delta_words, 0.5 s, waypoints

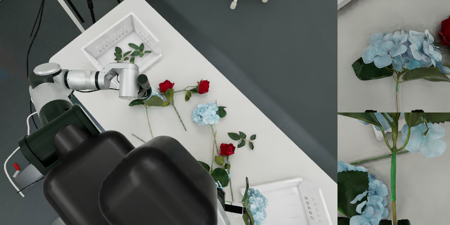R 220 871 -228, 45 89 -8, -13 -3 -99, 3. L -139 866 249, 0 100 9, 99 -2 16, 27. Camera 1056, 0 98 18, 100 0 0

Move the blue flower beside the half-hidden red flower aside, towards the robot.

R left 25 down 2 near 30 cw 10 tipright 2 close 3 L right 0 close 1
